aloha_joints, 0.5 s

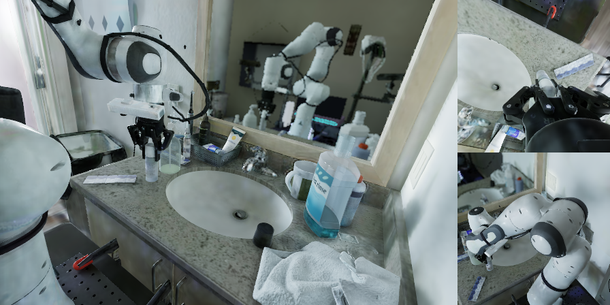R joints 17 -15 2 -151 1 136 -3, 385 135 104, -2 -1 -100, -35 94 0, 36. Camera -35 -369 403, 80 45 -39, 53 -84 11
[0.299, -0.254, 0.040, -2.639, 0.017, 2.367, -0.049, 0.41]

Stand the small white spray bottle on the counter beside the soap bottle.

[0.314, -0.159, 0.071, -2.584, 0.022, 2.429, 0.016, 0.00]
